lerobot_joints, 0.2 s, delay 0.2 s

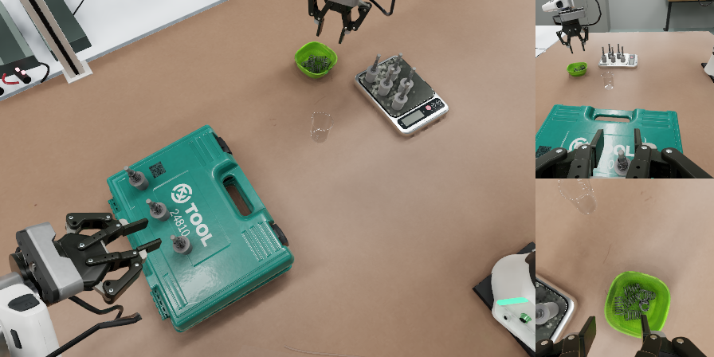R joints -24 41 28 -86 -12 114 -115, 667 -493 114, -12 18 -98, 85 53 -1, 52. L joints 42 64 -94 -148 -44 199 114, 395 63 239, 6 -88 -47, -100 -6 0, 36. Camera 152 15 810, 36 -24 -90, -53 -85 1
{"right_j1.pos": -24.4, "right_j2.pos": 40.6, "right_j3.pos": 28.0, "right_j4.pos": -86.4, "right_j5.pos": -12.2, "right_j6.pos": 114.2, "right_j7.pos": -114.6, "right_grip.pos": 58, "left_j1.pos": 42.3, "left_j2.pos": 64.1, "left_j3.pos": -93.8, "left_j4.pos": -147.7, "left_j5.pos": -44.5, "left_j6.pos": 198.7, "left_j7.pos": 113.7, "left_grip.pos": 40}

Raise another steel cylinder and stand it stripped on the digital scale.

{"right_j1.pos": -24.7, "right_j2.pos": 40.5, "right_j3.pos": 28.6, "right_j4.pos": -87.3, "right_j5.pos": -11.2, "right_j6.pos": 115.2, "right_j7.pos": -114.8, "right_grip.pos": 58, "left_j1.pos": 42.3, "left_j2.pos": 64.1, "left_j3.pos": -93.9, "left_j4.pos": -147.6, "left_j5.pos": -44.7, "left_j6.pos": 198.7, "left_j7.pos": 114.0, "left_grip.pos": 40}
